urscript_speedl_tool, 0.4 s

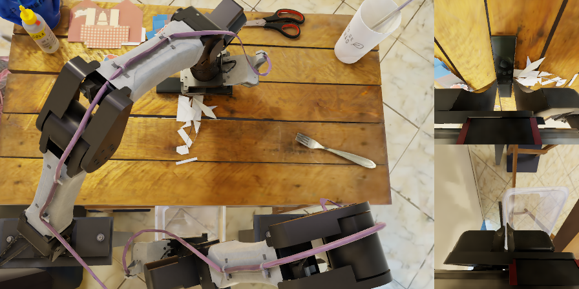R 6 906 -26, -30 94 14, -2 -15 99, 2. L 4 827 330, 15 99 2, 0 2 -100, 37. Camera 846, 7 97 23, 100 -7 0

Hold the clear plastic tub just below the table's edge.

speedl(in_tool([0.000, 0.000, 0.000, 0.00, 0.00, 0.00]), a=5) # right
rq_move(255) # right
speedl(in_tool([-0.001, 0.097, 0.001, 0.02, 0.00, -0.01]), a=5) # left
rq_move(255) # left
